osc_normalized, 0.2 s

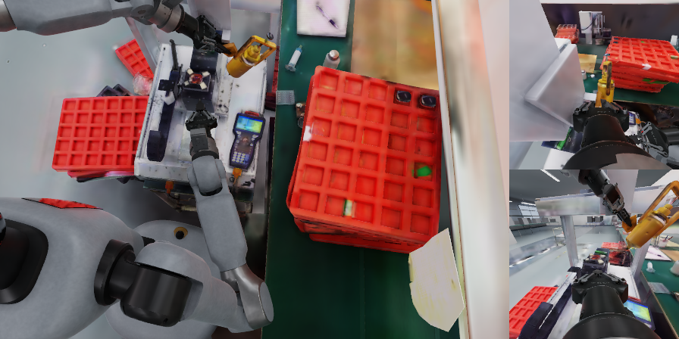R 508 -83 164, 86 35 -37, 38 -93 -1, 0. L 628 -153 292, 19 -66 -72, -96 -29 2, 19. Camera 68 -357 1116, 27 5 -96, 24 -97 1

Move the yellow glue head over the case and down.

[0.000, 0.000, 0.000, 0.000, 0.000, 0.000, 1.00, -0.001, 0.024, 0.000, -0.001, -0.005, 0.007, 1.00]
